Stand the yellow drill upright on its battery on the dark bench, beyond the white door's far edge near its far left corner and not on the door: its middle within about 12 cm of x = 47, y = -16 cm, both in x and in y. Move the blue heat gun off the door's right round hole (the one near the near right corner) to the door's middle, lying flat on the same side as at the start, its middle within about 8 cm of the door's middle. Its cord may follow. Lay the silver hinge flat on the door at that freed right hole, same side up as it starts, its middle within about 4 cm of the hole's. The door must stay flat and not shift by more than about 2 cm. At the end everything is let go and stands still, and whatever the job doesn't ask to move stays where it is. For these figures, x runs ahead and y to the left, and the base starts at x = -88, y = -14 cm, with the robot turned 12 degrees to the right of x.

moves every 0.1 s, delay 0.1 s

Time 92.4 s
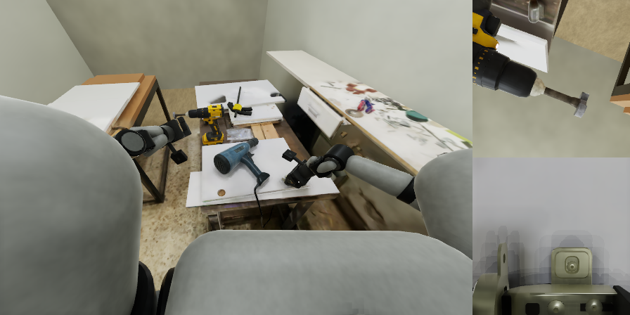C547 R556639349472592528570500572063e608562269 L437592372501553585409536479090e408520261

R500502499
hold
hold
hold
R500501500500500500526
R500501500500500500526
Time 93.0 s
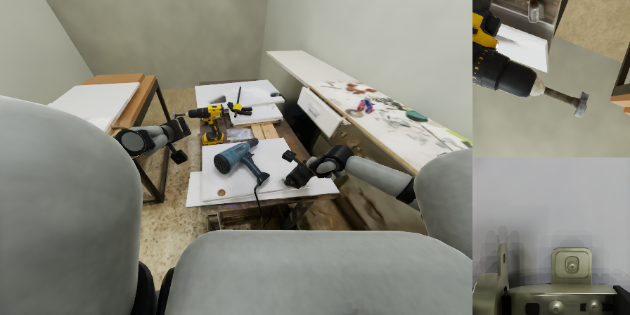C547 R556640348472592527570500572064e608563269 L437592372501553585409536479090e408520261

R501501500500500500524
R501501500500500500506
hold
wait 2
R505485496
R510469491
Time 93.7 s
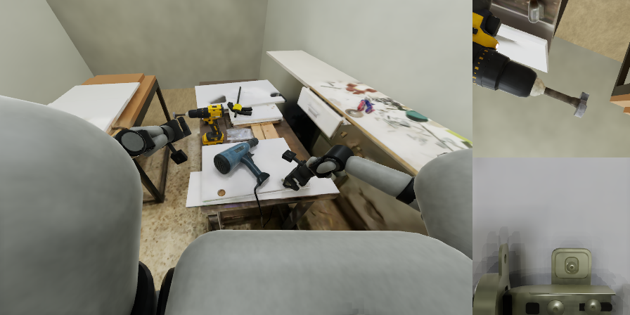C547 R556639348471592527570501572087e609560269 L437592372501553585409536478090e408520261

R518455496
R526452505502500499500
R532450517503500499500
R531450523504500501500
R519468517503501501500
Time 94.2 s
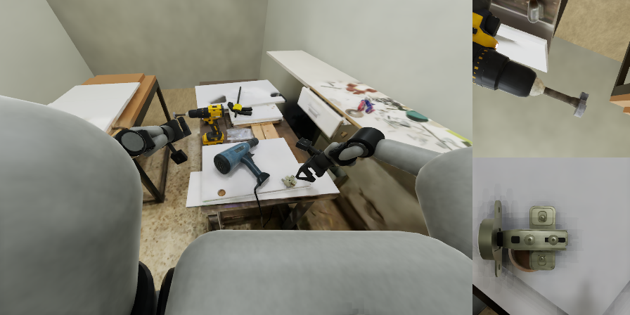C547 R566618350469591528569502573087e614546266 L437592372501553585409536479090e408520261

R510488507
hold
R498501498
R498501499
R498501499
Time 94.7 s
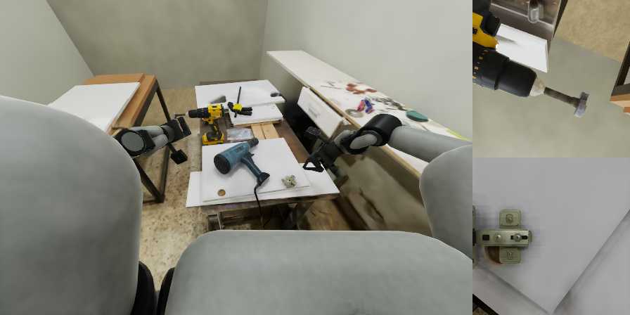C547 R570614352470591530570499572087e615541265 L437592372501553585409536479090e408520261

hold
hold
hold
hold
hold
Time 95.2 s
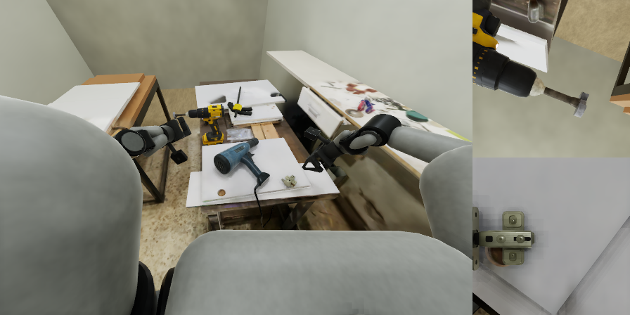C547 R570614352470591530570500572087e615541265 L437592372501553585409536479090e408520261

hold
hold
hold
hold
hold
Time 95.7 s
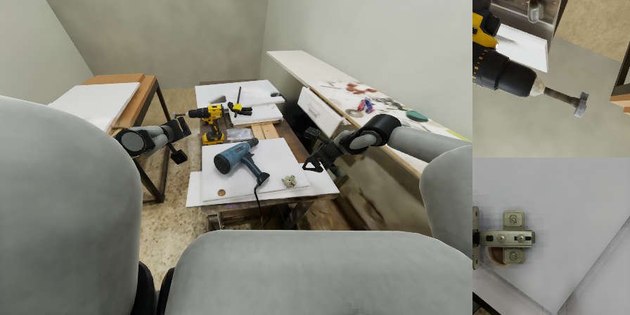C547 R570614352470591530570500572087e615541265 L437592372501553585409536479090e408520261

hold
hold
hold
hold
hold
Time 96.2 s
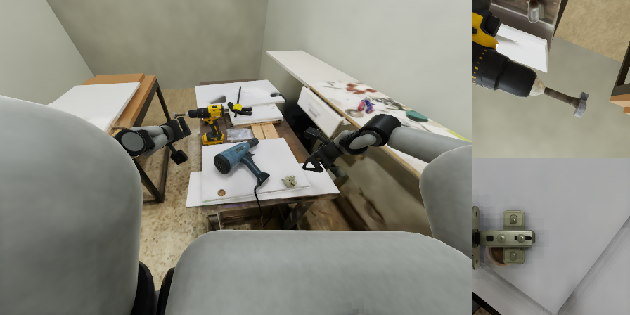C547 R570614352470591530570500572087e615541265 L437592372501553585409536479090e408520261

done
